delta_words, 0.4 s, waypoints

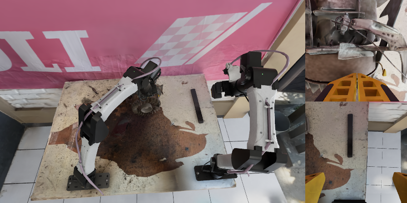R 315 597 453, -3 89 46, 100 -1 8, 94. L -33 716 537, 11 92 38, 97 -19 16, 0. Camera 917, -2 83 56, 100 2 0

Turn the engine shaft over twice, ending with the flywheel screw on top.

R right 0 tipaway 0 L left 63 up 11 near 6 tipaway 2 tipleft 3
